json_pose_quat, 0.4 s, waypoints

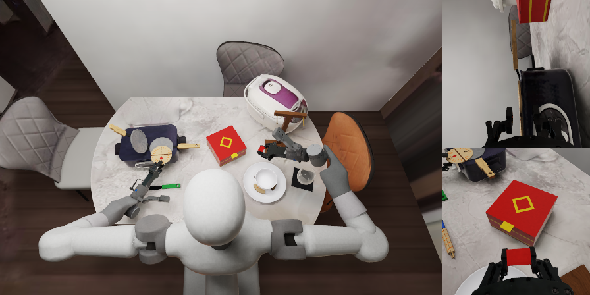R 416 -195 216, 39 74 -55, 89 -46 0, 30. L 388 312 101, 88 -48 -2, -1 2 -100, 29. Camera -95 -10 1202, 47 1 -88, 0 -100 -1
{"right": {"position": [0.416, -0.195, 0.216], "rotation": [0.245, -0.752, -0.456, -0.408], "gripper": 0.030}, "left": {"position": [0.388, 0.312, 0.101], "rotation": [0.360, -0.361, 0.616, -0.601], "gripper": 0.029}}

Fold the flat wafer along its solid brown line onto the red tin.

{"right": {"gripper": 0.018}, "left": {"position": [0.397, 0.309, 0.104], "rotation": [0.363, -0.361, 0.614, -0.601], "gripper": 0.000}}
